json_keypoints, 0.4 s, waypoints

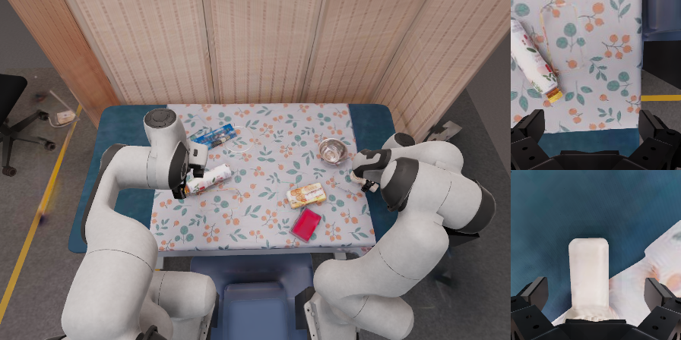R 484 -458 35, 0 0 -100, -78 63 0, 85. L 328 247 318, -1 2 -100, -100 2 1, 85. Camera -81 38 1190, 47 -1 -88, 2 -100 2
{"right": {"points": [484.2, -458.5, 154.5, 525.2, -490.9, 34.5, 443.3, -425.2, 34.6]}, "left": {"points": [329.5, 245.4, 437.8, 275.7, 248.5, 318.4, 380.6, 246.1, 317.2]}}

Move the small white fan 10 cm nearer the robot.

{"right": {"points": [486.2, -463.0, 146.2, 527.3, -495.8, 26.2, 444.5, -431.1, 26.2]}}
